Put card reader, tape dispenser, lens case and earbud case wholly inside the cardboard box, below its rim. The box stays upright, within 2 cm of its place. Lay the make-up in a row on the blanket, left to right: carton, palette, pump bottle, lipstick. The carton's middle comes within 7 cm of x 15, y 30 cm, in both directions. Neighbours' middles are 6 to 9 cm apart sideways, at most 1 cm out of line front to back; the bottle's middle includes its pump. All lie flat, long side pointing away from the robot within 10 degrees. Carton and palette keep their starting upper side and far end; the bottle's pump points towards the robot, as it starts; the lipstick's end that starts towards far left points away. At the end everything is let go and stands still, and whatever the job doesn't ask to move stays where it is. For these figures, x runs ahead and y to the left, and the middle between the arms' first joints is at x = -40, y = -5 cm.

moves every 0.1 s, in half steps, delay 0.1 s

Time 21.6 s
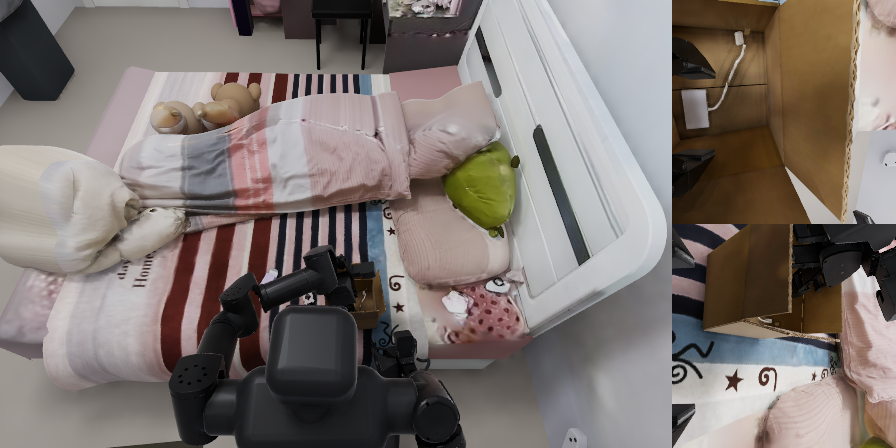C557 R545808351484555582598502518105e572747226 L519816377540587472493472404066e437746344

L490382515517490490500
L484384516520488490500
L480384515522486486500
L453406518522484486500
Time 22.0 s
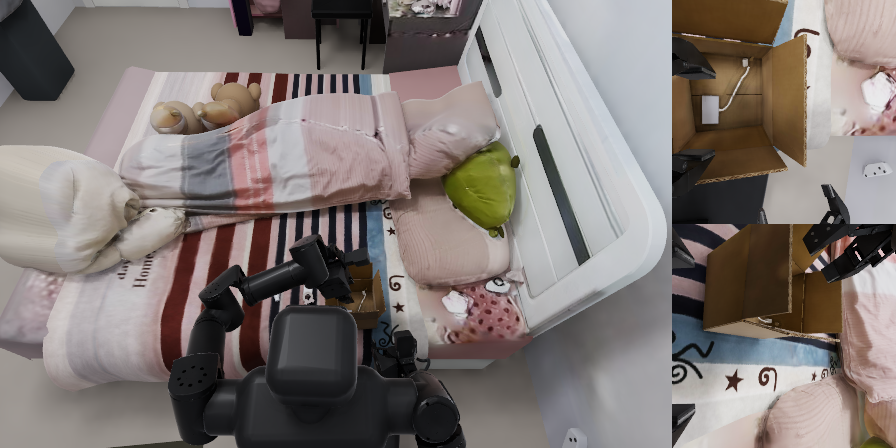C557 R545808351484555582598502518105e572747226 L514793380546588486500484401066e425742345

L431428517522486486500e415502478
L427476512519488491500e418514466
L437510506516488494500
L441532500515490493500
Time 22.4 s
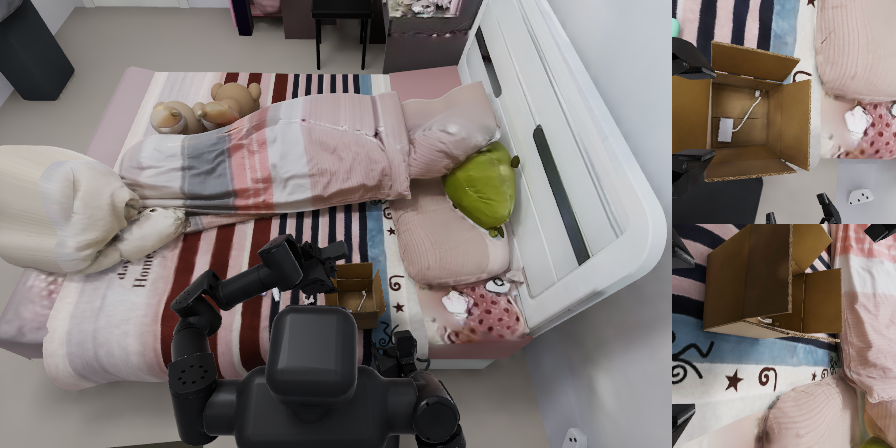C557 R545808351484555582598502518105e572747226 L501783384553585504510498401066e410744340

L466518500508494496500
L468526500508494496500
L463536503513492495500
L446554500512488497500
